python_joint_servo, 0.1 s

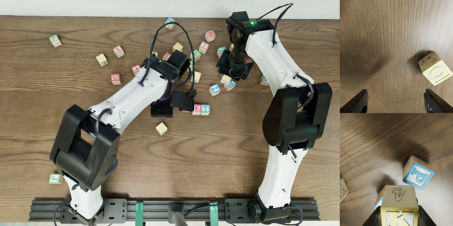R joints 8 128 110 -69 0 38, 441 -184 85, 3 0 -100, -48 -88 -2, 29. L joints -33 115 88 -62 1 59, 320 43 81, 1 -1 -100, -100 3 -1, 53. Camera 62 34 787, 32 -2 -95, 0 -100 2
right.servo_j([0.146, 2.234, 1.911, -1.208, -0.004, 0.657])
right.gripper.move(0.029)
left.servo_j([-0.579, 2.006, 1.536, -1.087, 0.012, 1.029])
left.gripper.move(0.053)

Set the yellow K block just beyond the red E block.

right.servo_j([0.228, 2.139, 1.825, -1.181, -0.009, 0.583])
right.gripper.move(0.018)
left.servo_j([-0.478, 1.886, 1.431, -1.053, -0.002, 1.182])
left.gripper.move(0.054)
